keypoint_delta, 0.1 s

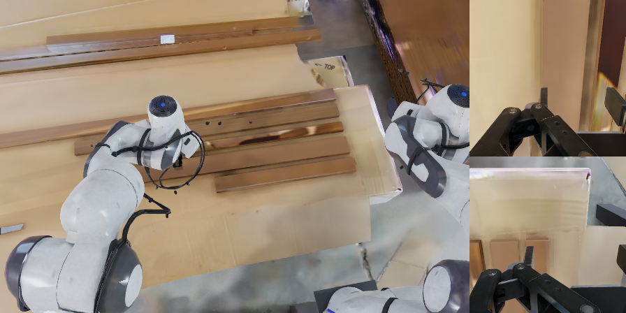R 492 1046 407, 0 100 0, 16 0 -99, 85. L -186 1147 438, -3 100 -1, -17 1 99, 62. Camera 1260, 0 93 36, 100 0 0

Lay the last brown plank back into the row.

R500500500500500505501500496 L467485476508500508507502498
